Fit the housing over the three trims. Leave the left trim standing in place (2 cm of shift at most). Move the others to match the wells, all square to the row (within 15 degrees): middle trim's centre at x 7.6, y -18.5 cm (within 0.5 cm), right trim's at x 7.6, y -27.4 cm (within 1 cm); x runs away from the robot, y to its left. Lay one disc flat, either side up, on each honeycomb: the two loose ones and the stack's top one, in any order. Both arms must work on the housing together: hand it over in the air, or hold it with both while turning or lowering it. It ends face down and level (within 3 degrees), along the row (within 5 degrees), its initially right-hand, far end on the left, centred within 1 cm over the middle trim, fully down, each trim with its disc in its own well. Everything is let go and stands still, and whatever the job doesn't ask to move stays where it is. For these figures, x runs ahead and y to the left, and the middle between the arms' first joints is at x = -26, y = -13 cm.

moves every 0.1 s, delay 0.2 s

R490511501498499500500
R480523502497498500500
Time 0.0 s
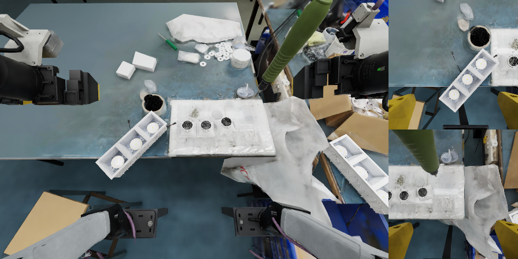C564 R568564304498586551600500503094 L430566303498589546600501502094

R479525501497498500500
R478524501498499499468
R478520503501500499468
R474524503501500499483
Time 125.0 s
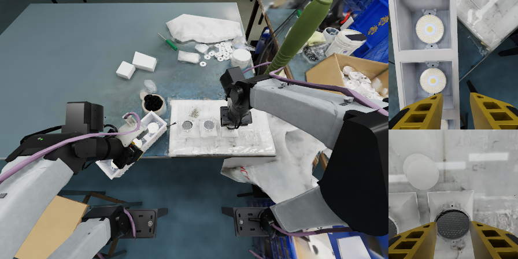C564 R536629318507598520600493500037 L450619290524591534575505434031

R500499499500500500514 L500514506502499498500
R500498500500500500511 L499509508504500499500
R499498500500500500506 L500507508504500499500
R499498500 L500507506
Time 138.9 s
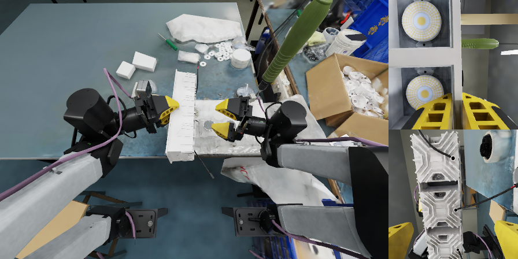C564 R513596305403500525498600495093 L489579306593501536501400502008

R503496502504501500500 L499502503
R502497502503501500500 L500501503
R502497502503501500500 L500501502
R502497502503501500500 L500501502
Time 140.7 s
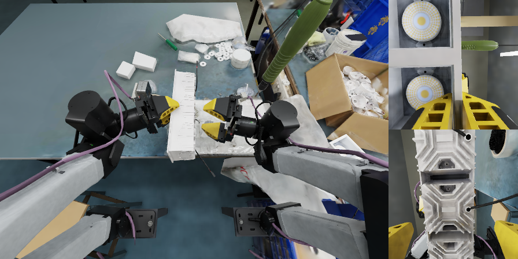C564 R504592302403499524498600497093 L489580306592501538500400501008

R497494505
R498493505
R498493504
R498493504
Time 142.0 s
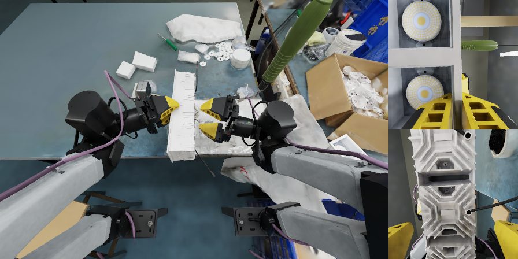C564 R503592302403500526499600496093 L489580306592501538500400501008

hold
hold
hold
R493500501
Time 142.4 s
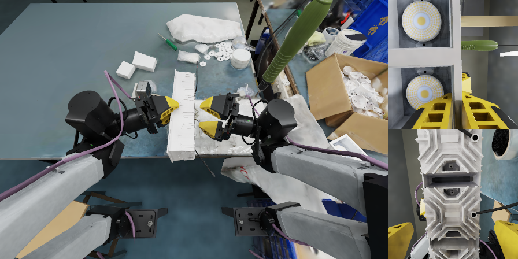C564 R502591303404499526498600497093 L489580306592501538500400501008

R487500502500499500500
R488500502
R489502504
R491506504
R489507504
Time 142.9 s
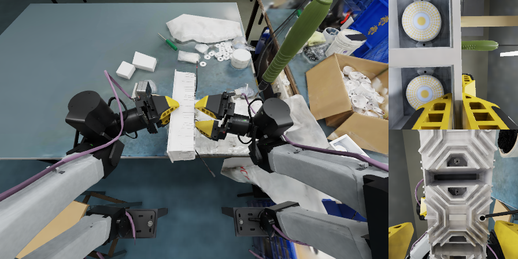C564 R499589302403498524498600499093 L489580306592501538500400501008

R490506504
R494506505
R494506504
R493506504
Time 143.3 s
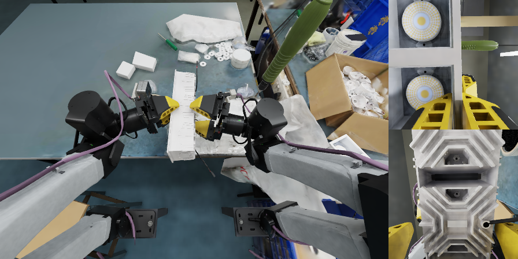C564 R496589302403498524498600499094 L489580306592501538500400501008

R492505503
R494505504
R498505504
R499506504
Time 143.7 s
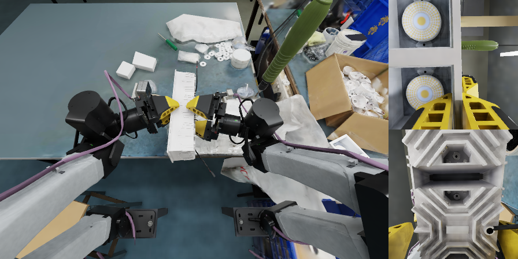C564 R493589302403498525498600499094 L489580306592501538500400501008

R500506503
R500506503499500499460
R500506503499500499460
R499504502500499499460
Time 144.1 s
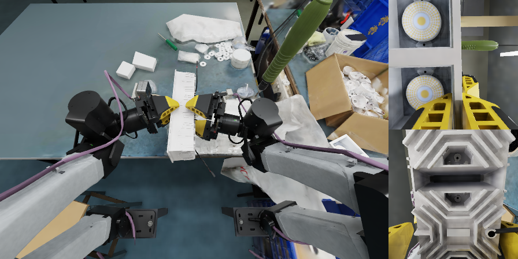C564 R493590303403499525498600498085 L489580306593500538500400501008

R499503502501499500460
R500503502501499500460
R500502502501499500460
R500502502
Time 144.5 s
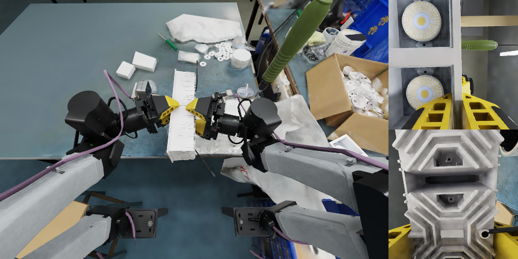C564 R493590303403499526499600497074 L489579306593500538500400501008

R500502502
R500502502
R500502502
R500502502
R500502502
R500501502
hold
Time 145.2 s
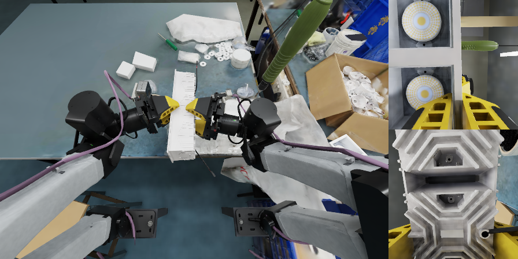C564 R493591303403499525498600496074 L489580306592501538500400501008

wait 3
R500494501504501500490 L500505499497500500492
R500488501507501502490 L500511499494500501492
R500481501510500503490 L500516498491500501492
R500475501513500504490 L500521498489500501492
R500475501513500504490 L500521498489501501532
R500475501513500504490 L500521498489501501532
R500475501513500504490 L500521498489501501524
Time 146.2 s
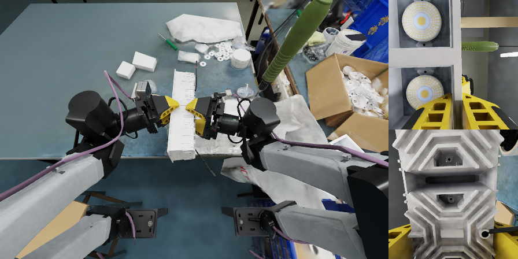C564 R493591303403499525498600497074 L489580306592501539500400501012

R500474500512500504490 L500521498489500501500
R500474500512500504490 L500521498489500501500
R500474500511500504490 L500519498490500501500
R500473501511500505490 L500518498491500501500
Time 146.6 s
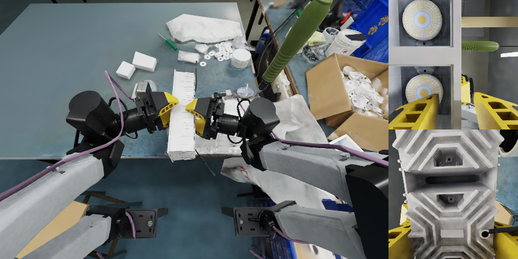C564 R493591303403500525499600498074 L489581306592501538500400503040

R500473501512500505490 L500518498491500501500
R510472502513499503490 L485517499491499501500
R520472502515498500490 L470517499491499501500
R519472501514497500490 L470516499492499501500
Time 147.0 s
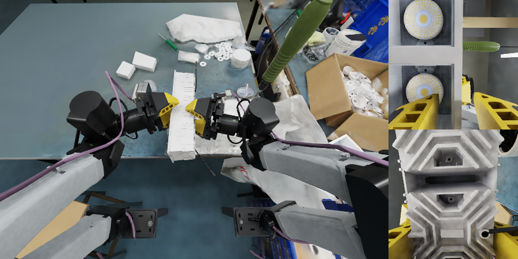C564 R493592303403500525500600497074 L489581306592502538501400504040

R513472499519492497490 L469514495493494500500
R503471494523486493490 L471512490494489500500
R499473490526481490490 L470511489494483499500
R500476487526479489490 L471511492494478499500
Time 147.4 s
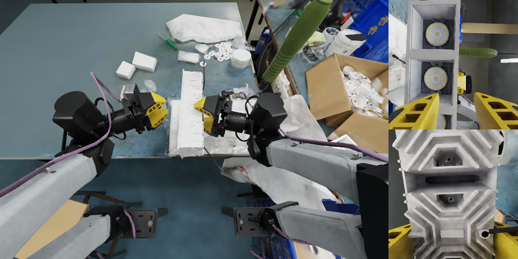C564 R499593306403505525505600500074 L479582307590503544501400506040

R502481486525478490490 L473514495493476500500
R504486485522478490490 L471516499493473501500
R503489483520478491490 L470520501495478507500
R503493482517479491490 L471524501497484513500
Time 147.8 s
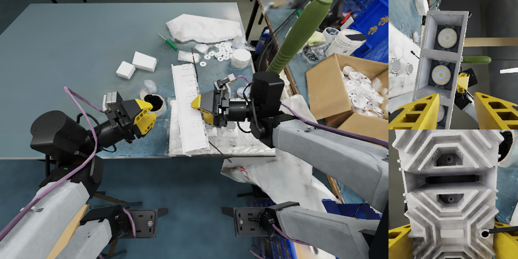C564 R499590308402515511517596521074 L471581303580501560501400501040

R502497479514479492490 L477529502498494518500
R501497478513480492490 L484527500500501520500
R502495480513481491490 L490520498503507522500
R502492482514482491490 L494517495505510523500
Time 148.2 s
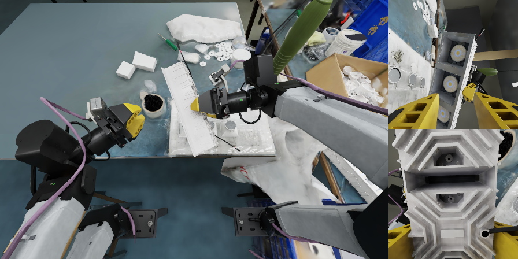C564 R500592308405532497528586543074 L462584303569509572516401497040

R502490484514482491490 L495518493505512523500
R501490484513482491490 L496519491504513522500
R501491485512482491490 L496519489504513522500
R502492487511483490490 L497518487504514522500
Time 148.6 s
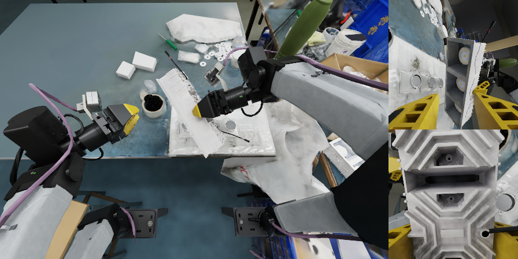C564 R502594308412547491533573560074 L460586304571519568536408488040

R504493489510484490490 L497518486504514522500
R505493490510484490490 L497518486504513521500
R505494492510484490490 L497518486504513521500
R506494493510485489490 L496518486504512522500
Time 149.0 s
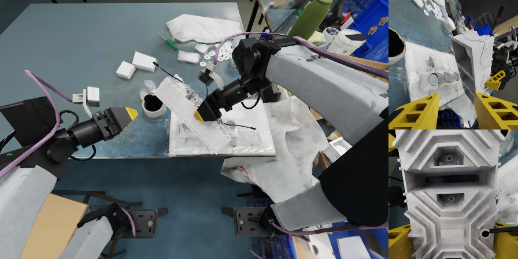C564 R504596310423563486532556576074 L457588304572531562555421475040

R506494494510485489490 L494517487503512522500
R507495495510485488490 L493516487503511522500
R508495496510485488490 L494516487503511522500
R509496497511485487490 L495517487503512522500
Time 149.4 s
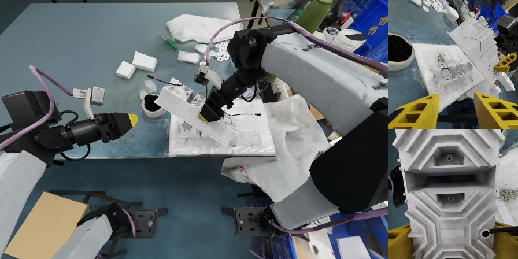C564 R507598313437576487527537589074 L456590303571542557568438460040

R510498497510485486490 L494516487503512522500
R511500498510485485490 L494516488502511522500
R512501499510486485490 L494515487503511522500
R513502500510486485490 L494515487502511522500
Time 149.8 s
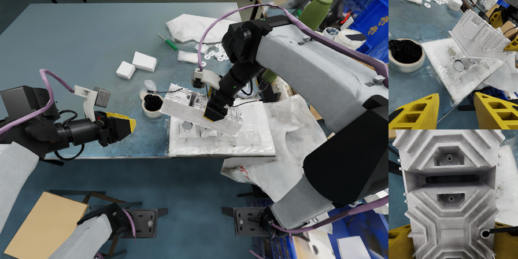C564 R510600316453588492517519597074 L453593302566553554575460448040

R512509500508488487490 L494513487502511521500
R510514500506490490490 L495511488502510519500
R507517499504493493490 L496509488501509516500
R506519495500496496490 L498508488500507513500
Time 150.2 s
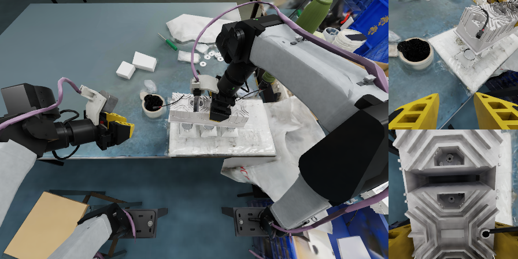C564 R515604320470595498504503600074 L450596301557563552576485436040

R504517492498499498490 L499506489499505510500
R502513492497500500490 L500505489498504508500
R501509492497501501490 L500505489497503506500
R501507492496502501490 L500505489497503505500
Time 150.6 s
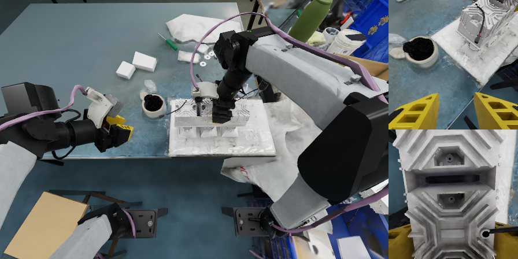C564 R517610321475597499500501600074 L449597300552568552573497432040

R500504490496502501490 L501505490496502502500
R500504489495502501490 L502504490495501501500
R500505488495502502490 L503504490495501499500
R500507488495502502490 L503504490494500499500
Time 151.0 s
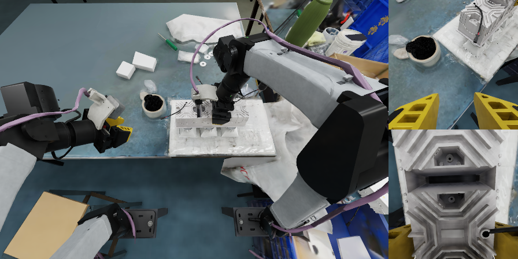C564 R517613322476597500499499600074 L449598300549570552571503430040

R500506487495502502490 L503503490494500498500
R499502488495502502490 L503503490494500498500
R499499489495502502490 L504503490494500498500
R499498489496502502490 L504503490494500498500
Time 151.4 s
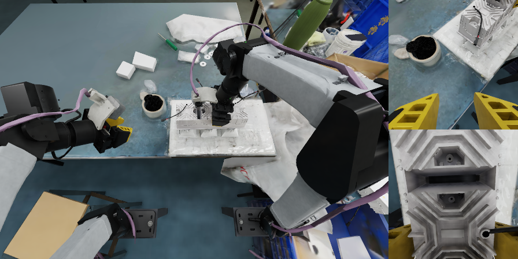C564 R517615321476597500499500600074 L448598300549570552571503429040

R499497488495502502490 L504503490494500498500
R499497488495502502490 L504503490494500498500
R500497487495503502490 L503503490494500498500
R500497487495502502490 L503503491495500498500
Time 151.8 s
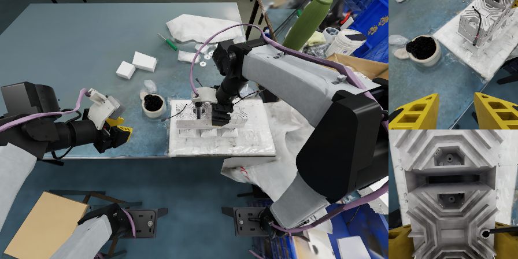C564 R517615322476597500499499600074 L449598300549570552571503429040

R499497487495502502490 L502502493496500498500
R499497487495502502490 L502502494497500499500
R499497487495502502490 L501501495497500499500
R500497487495503502490 L501501495
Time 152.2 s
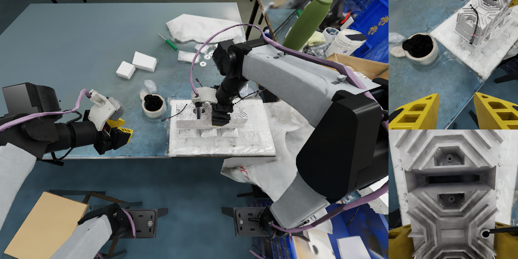C564 R517615322476597500499499600074 L449598299550571550571501429040

R500497487495503502490 L501501496
R499497488495502502490 L501501496
R499496489496502502490 L501501496
R499495489496502502490 L501501496
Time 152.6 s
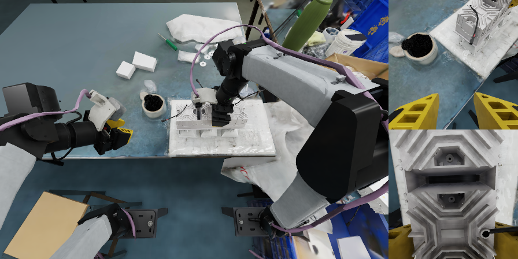C564 R517616321476597500499500600074 L449598299550571550570501429040

R499495489496502502490 L501501496
R499495489496502502490 L501501496
R499495490496502502490 L501501497
R499495490496502502490 L501501498
R499495491496502502490
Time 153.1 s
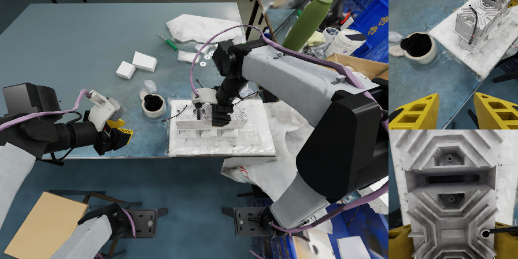C564 R517616321476597500499500600074 L449598298550571549570500429040

R499495491497502502490
R498495491497502502490
R498495491497502502490
R498495492497502502490
R498500490496503503490
R498505489495504504490
R497509489495504504490
R496508490496503504490
